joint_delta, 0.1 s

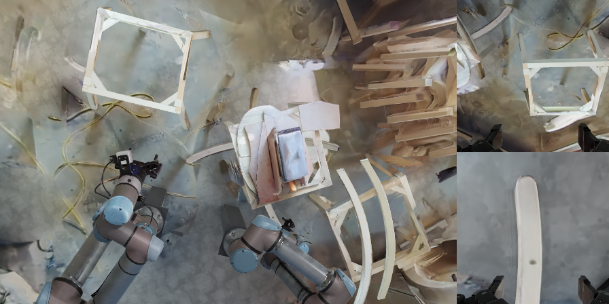R joints -21 -9 129 -193 -91 -152, 41 -491 130, 11 29 -95, -67 73 14, 88. L joints 73 -125 111 -103 -82 -15, 379 283 939, 48 -1 -88, 0 100 -1, 88. Camera 612 158 2325, -11 -12 -99, 27 -96 8

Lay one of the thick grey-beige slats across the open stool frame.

R521596432472507519500 L518585531465450575500
